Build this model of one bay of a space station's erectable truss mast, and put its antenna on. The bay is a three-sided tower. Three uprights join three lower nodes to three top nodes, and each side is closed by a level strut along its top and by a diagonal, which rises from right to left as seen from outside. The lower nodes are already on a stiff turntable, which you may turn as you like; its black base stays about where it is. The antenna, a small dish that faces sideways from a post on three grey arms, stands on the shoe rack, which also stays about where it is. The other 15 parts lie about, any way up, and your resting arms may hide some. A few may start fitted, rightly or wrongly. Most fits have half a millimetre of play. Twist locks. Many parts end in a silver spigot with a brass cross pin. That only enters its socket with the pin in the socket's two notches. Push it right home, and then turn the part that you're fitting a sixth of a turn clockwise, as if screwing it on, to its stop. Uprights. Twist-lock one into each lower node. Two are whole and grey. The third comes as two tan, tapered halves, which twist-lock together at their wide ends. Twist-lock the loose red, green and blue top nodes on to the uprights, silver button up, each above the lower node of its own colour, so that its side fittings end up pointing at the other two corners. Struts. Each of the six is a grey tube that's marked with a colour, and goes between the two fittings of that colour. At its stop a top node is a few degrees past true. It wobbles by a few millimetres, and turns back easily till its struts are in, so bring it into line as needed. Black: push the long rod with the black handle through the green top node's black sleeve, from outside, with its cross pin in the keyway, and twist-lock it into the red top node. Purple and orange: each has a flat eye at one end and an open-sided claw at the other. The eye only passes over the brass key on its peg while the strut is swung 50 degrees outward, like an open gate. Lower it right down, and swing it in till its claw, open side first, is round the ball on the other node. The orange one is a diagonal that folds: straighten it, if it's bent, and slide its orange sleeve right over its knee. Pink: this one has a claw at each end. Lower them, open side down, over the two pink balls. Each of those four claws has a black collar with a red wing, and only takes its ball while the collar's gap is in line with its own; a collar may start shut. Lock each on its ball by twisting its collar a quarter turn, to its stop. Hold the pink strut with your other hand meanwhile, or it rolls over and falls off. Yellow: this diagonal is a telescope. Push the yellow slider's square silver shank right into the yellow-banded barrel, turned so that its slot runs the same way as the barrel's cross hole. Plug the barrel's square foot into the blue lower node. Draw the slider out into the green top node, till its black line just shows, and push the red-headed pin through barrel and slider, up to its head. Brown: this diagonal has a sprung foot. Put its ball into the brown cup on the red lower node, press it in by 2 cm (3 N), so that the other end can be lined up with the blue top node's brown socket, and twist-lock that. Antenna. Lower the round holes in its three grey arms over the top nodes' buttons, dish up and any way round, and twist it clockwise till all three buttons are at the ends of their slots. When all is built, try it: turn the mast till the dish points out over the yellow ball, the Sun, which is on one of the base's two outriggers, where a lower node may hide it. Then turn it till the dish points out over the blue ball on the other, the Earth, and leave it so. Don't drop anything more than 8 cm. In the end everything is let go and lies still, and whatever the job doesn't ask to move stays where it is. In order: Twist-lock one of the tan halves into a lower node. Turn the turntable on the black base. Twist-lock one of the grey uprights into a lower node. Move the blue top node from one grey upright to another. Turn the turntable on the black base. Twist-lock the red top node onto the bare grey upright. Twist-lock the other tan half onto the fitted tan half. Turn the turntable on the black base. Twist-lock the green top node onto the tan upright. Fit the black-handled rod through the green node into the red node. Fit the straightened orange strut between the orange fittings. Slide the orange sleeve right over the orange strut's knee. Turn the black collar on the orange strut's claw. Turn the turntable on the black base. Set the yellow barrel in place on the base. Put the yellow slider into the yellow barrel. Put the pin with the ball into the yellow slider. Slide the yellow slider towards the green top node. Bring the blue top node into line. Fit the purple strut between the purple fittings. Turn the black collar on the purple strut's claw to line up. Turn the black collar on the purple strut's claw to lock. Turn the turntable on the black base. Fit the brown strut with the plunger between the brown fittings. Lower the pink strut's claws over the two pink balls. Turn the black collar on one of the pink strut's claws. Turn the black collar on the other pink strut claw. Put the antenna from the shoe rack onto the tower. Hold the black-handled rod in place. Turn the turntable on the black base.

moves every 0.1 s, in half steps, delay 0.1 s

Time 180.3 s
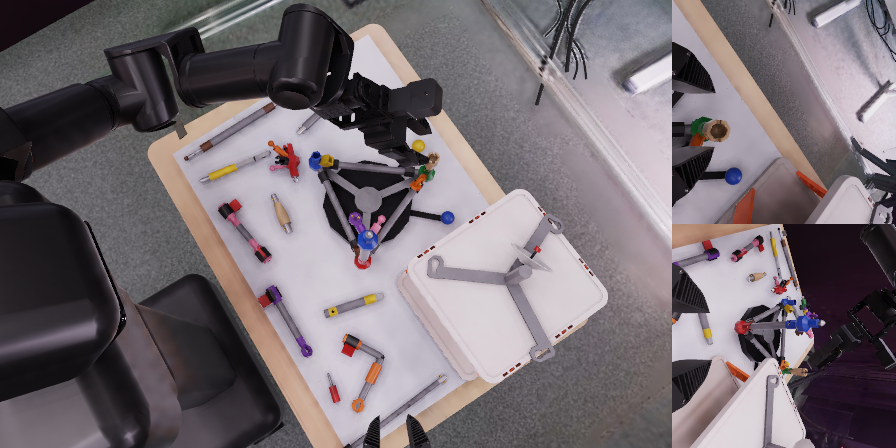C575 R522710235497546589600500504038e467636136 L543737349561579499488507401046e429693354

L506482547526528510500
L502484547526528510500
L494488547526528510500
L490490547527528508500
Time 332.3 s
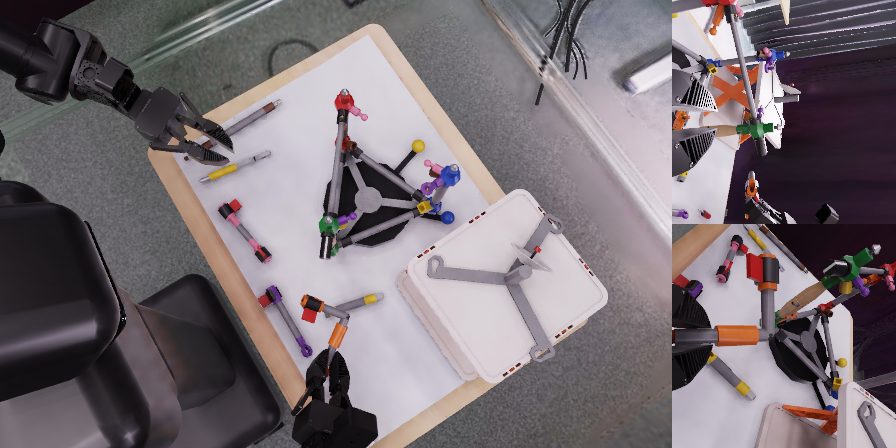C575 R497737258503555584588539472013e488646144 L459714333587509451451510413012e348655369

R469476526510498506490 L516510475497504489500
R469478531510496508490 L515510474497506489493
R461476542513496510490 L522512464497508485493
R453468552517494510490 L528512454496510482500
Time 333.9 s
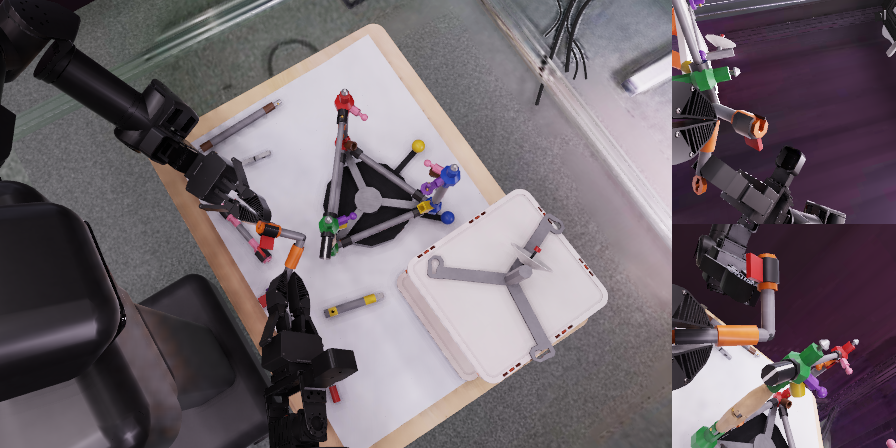C575 R481725289487526596579561494013e497671154 L474718308574475437442524422000e376689370

R505502512503498502490 L507504495499500497500
R505500512 L507504495499502497500
R505502512502500501490 L506504494
R505502512e495518504 L506502497501500498500
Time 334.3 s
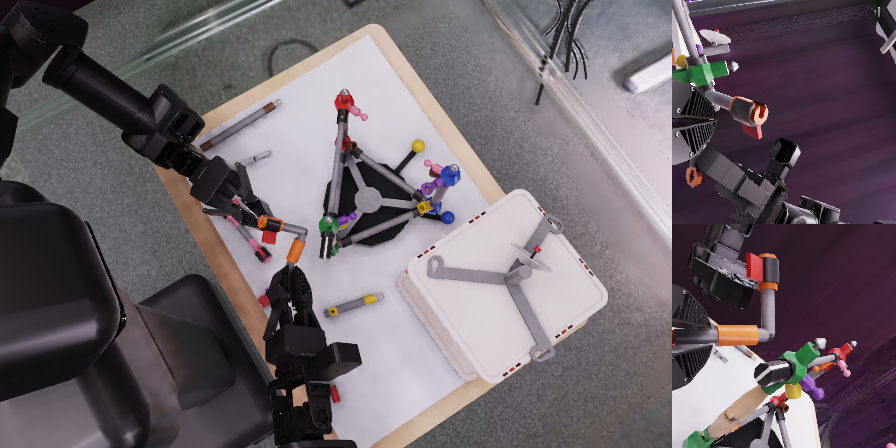C575 R481725291486524596578562496013e498673155 L475718306572473436441525423000e378691369

R503502506e495514502 L504502500
hold
hold
hold
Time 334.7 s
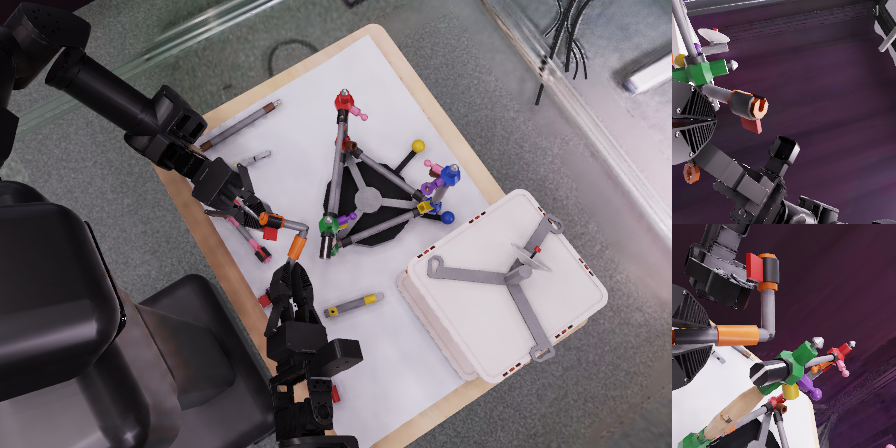C575 R482726292486523596578563496013e497675156 L475719306572472436442526423000e379692369

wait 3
L513494484499500497500
L527488472
L530482471
L528480479499500497500
L518480496493508505500
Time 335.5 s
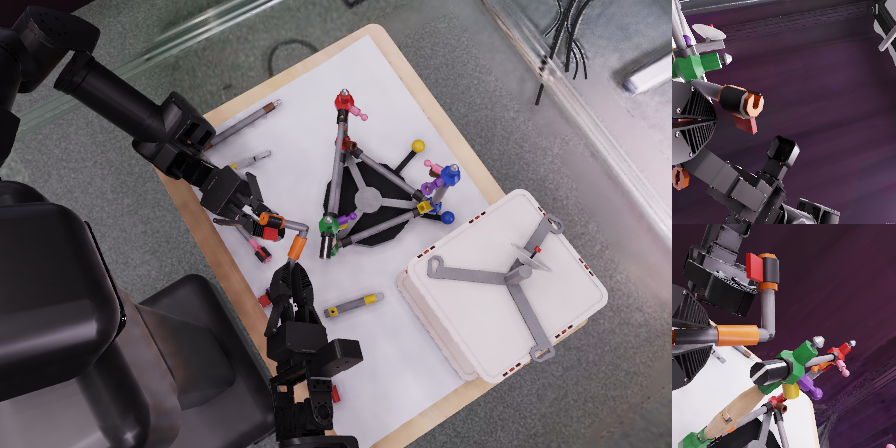C575 R482726292486523596578563496013e497675156 L480717301572472436442526423000e382693368

L509482509487518516500
L504484518484522521500
L502486517481524522500
L503488515481526522500
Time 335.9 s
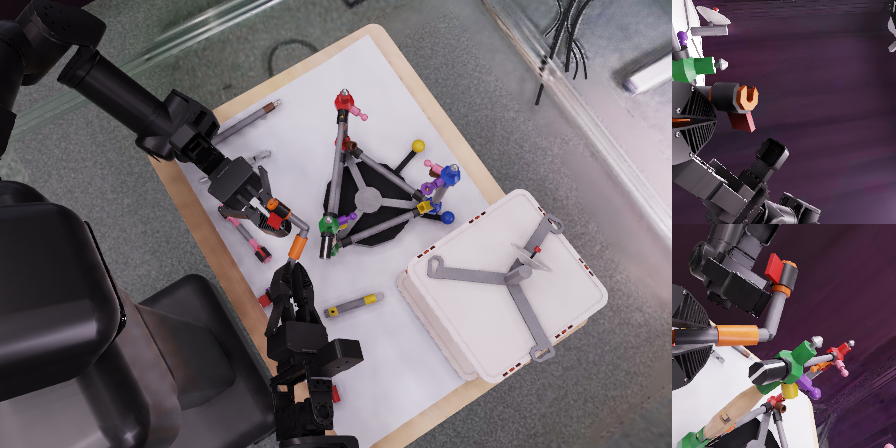C575 R482725292486523596578562496013e497675156 L482714303566472430430511429000e384690370

L506490515484524521500
L509490517484524521500
L508490514481524522500
L510492515481524522500e504492505
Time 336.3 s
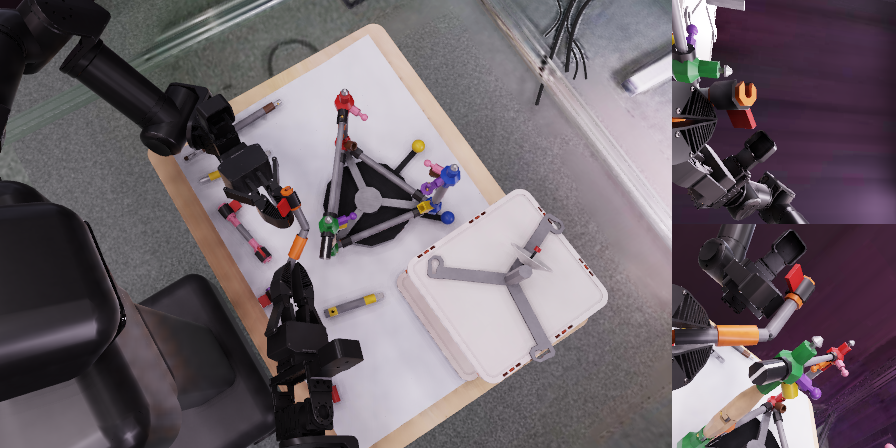C575 R482725292486523596578562496013e497675156 L483712306557473423418490443000e386687372

L509492512482526520500e507494504
L515492515482524520500
L516494513484524521500
L516494513484524521500
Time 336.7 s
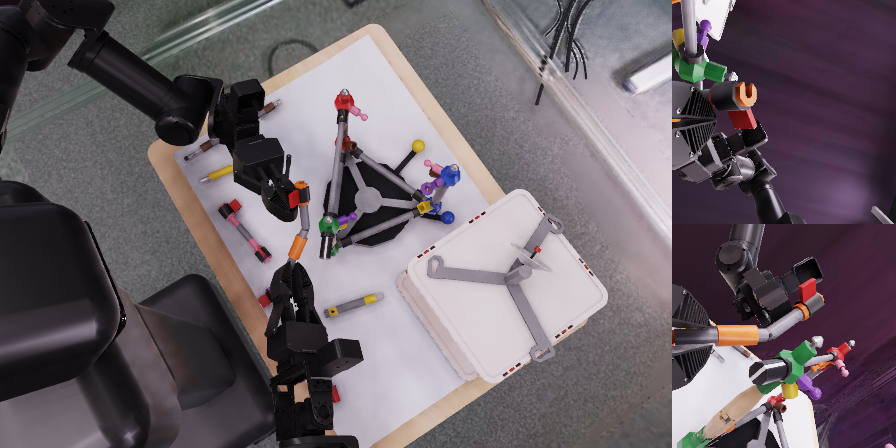C575 R482726292486523596578562496013e497675156 L485712308546470417413469463000e389685373

L517494514482524520500
L518496512483520518500
L518496512486518517500
L506492510493508508500
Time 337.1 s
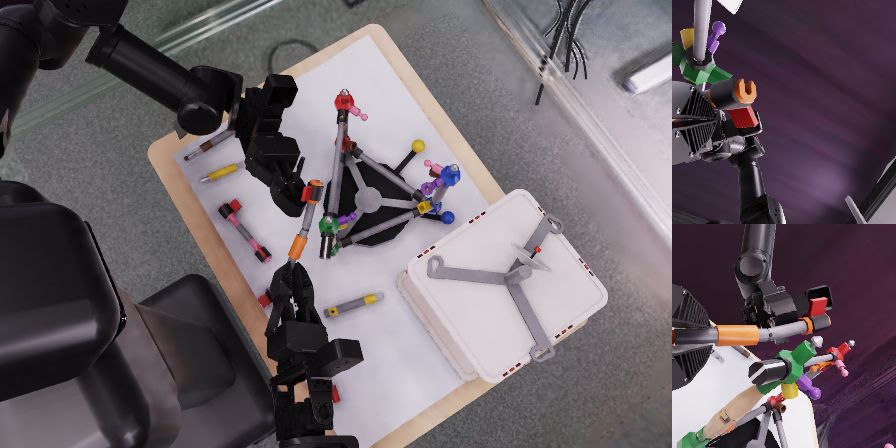C575 R482725292486523596578562496013e497675156 L487712310537465414414452483000e395685373

L496490511502498497500
L489496519502496497500
L493502521
L494506519
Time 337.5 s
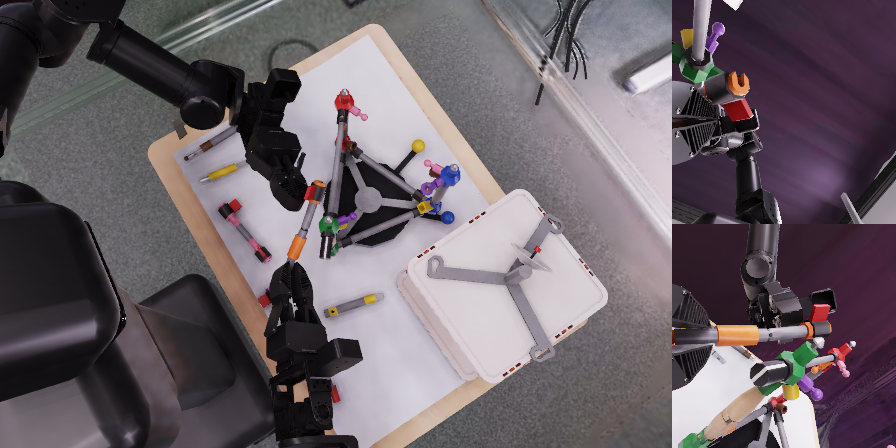C575 R482726292486523596578563496013e497675156 L486711312536465413414451484000e395684374

L493506517
L494506515
L495506513
L495506513
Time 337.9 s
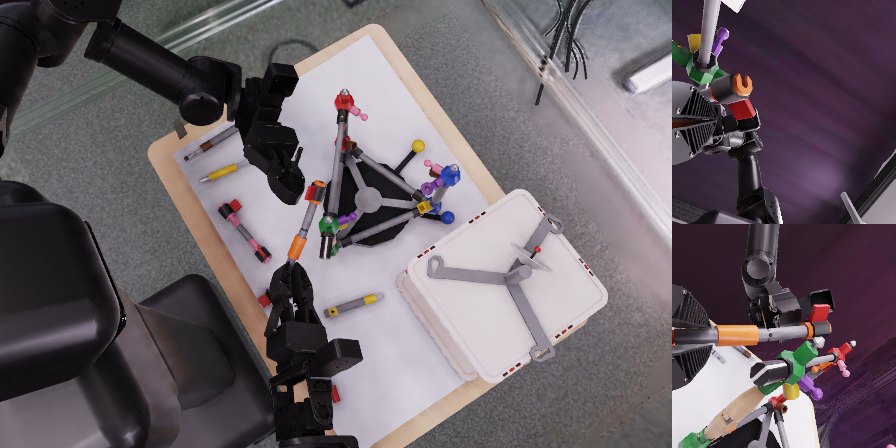C575 R482726292486524596578562496013e497675156 L485712315536465413414451484000e394684374

L495504513
L496504511e489506499
L499502506e490506497
hold
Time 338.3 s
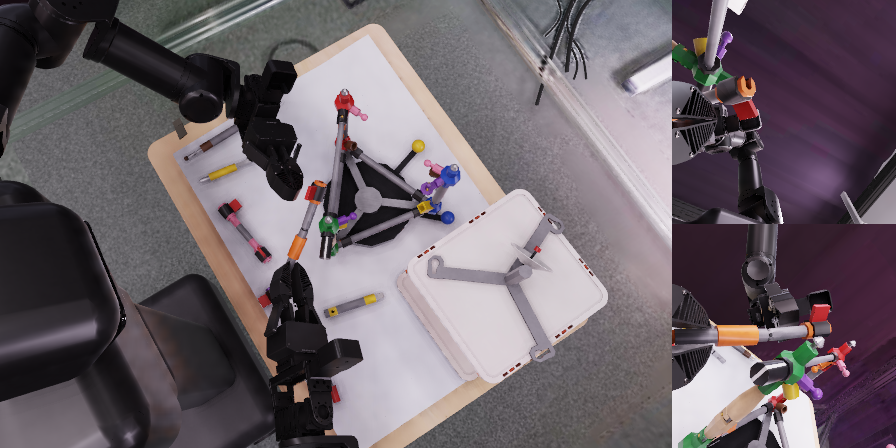C575 R482726292486523596578562496013e497675156 L484713317536465413414451484000e394684373

hold
hold
hold
R503500499505496487490 L480508519502486508514
R503502499507490472490 L462514536502472517507
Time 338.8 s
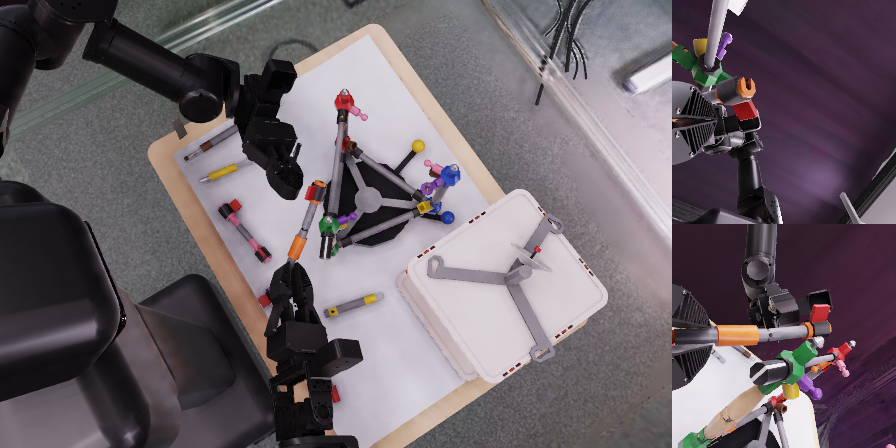C575 R482725292486523596579561497013e497675156 L484713318538466414415450482001e391684374

R501504498506488469490 L447516534501468523508
R501502498506488469490 L447512521499470522500
R503500499507488467490 L447506509500470521508
R503500499507490467490 L445506499500470521507
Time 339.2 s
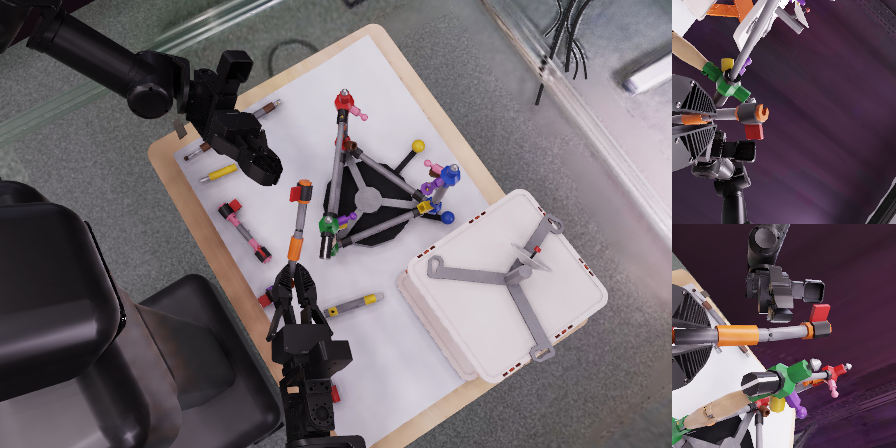C575 R483726292483522596591541506013e498675156 L475716325562475425430439463009e374676375

R503500499507490467490 L443500482500470521512
R503502499507488467490 L444498469499470522509
R504502500506490469490 L448490450496472519515
R504500500505490471490 L454488438496474519511
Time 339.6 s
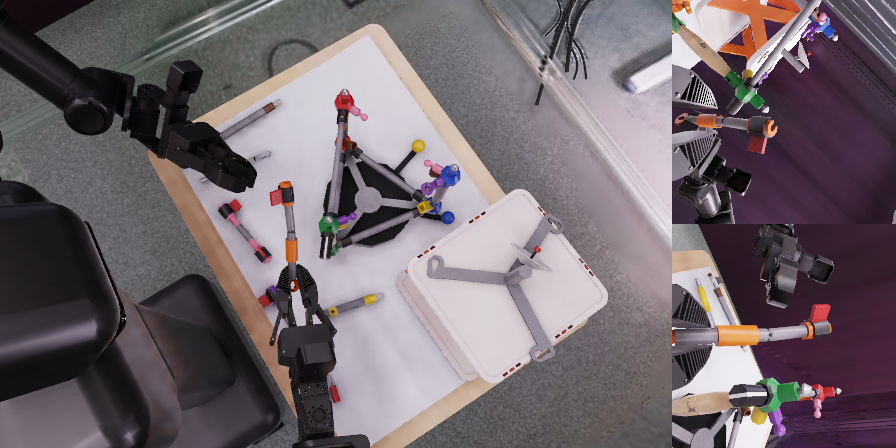C575 R483727291481522596597517515013e498675156 L465717322580487442450431447021e358668373

R502498501504494480490 L468490450497482514508
R503498502504494481490 L478490449498484512514
R503498499504492480490 L487490438499480513512
R504498500505492478490 L484488427497480514509
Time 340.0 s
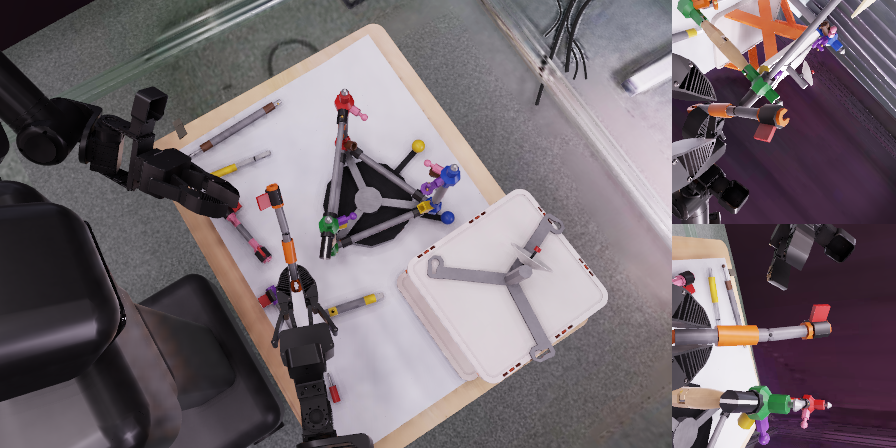C575 R483727291480523595598500521013e498675156 L460715311589496455466427440036e353666370

R504500500504492477490 L507496430495480513505
R503500502504492477490 L526504437496478516500
R503498502505494478490 L532502442498482512500
R502498501504496481490 L532504472496490507500e522554489
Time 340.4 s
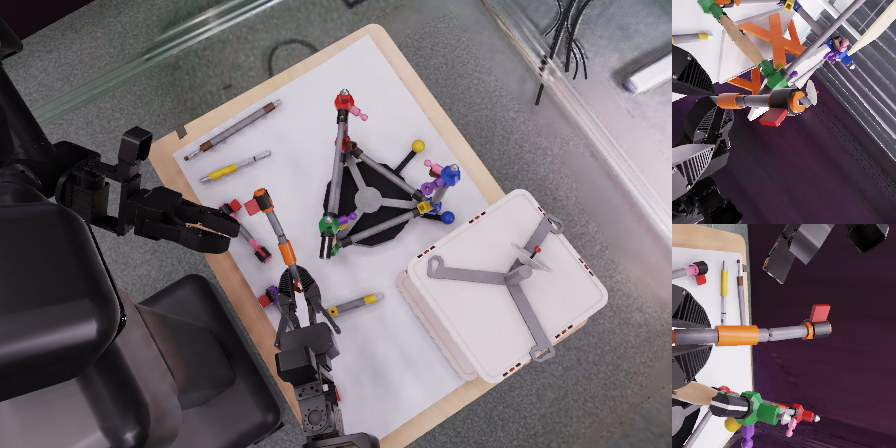C575 R484727291478524595595484526013e499675157 L462716298595506470484425436043e357675370

R502498501502496488490 L533508498496494503500e512532491
R503496502503496490490 L531512510500494504500
R503498502502496492490 L527512506501496503500
R502498501502498492490 L522506505500496500500
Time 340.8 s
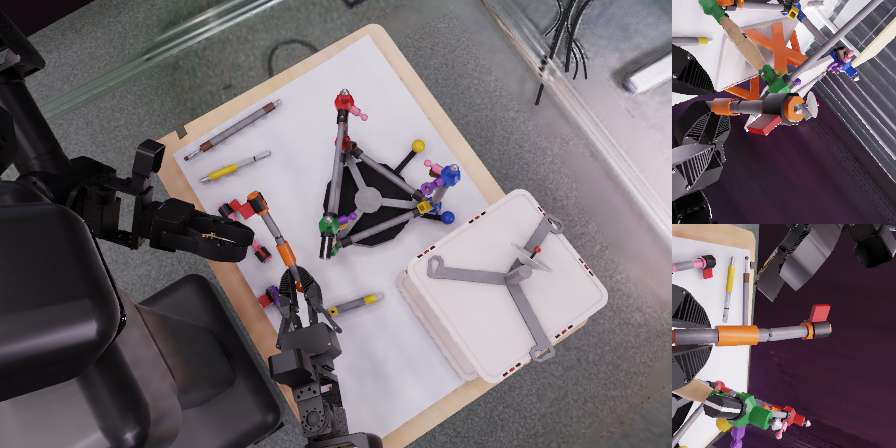C575 R484727291478524594593475528013e499675157 L468718297596510474490424436043e361683369

R500498500501498494490 L518504505
R500498500500498496490 L513504505499498502500
L511504504
R501498503500498496490 L512502502500498500500
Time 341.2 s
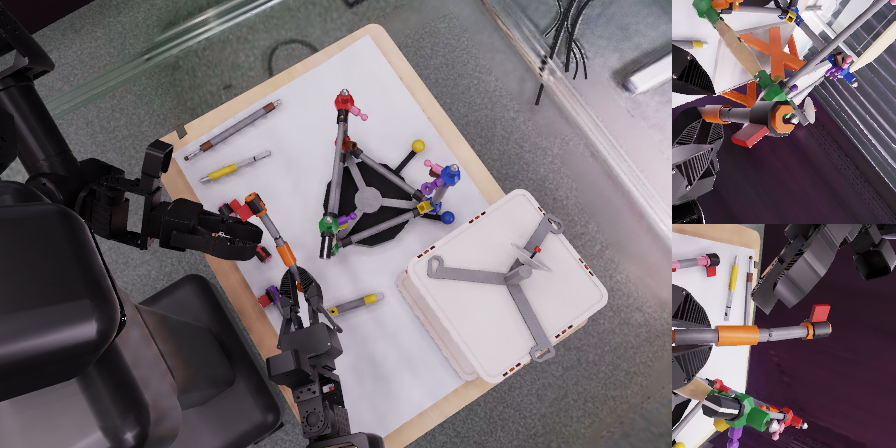C575 R484727290477524594591471529013e499675157 L471719298597510476492423436043e363685368

R501498503501498494490 L514504503502496501500
L512504502
L508500502
hold
